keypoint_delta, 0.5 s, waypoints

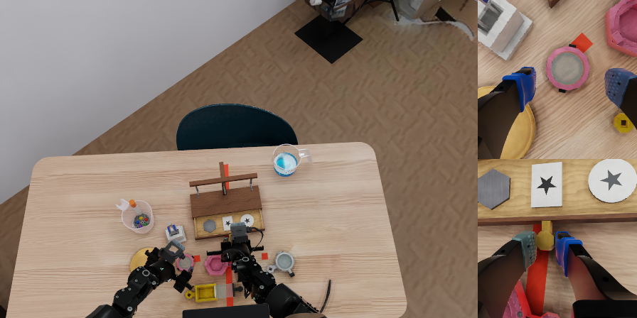R -38 1279 345, -21 76 61, 98 16 13, 19. L -183 1242 271, 33 83 45, 80 1 -60, 65. Camera 1299, -1 90 44, 100 1 0

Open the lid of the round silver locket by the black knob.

R500500498486497498515501502 L500500500503501497496500503
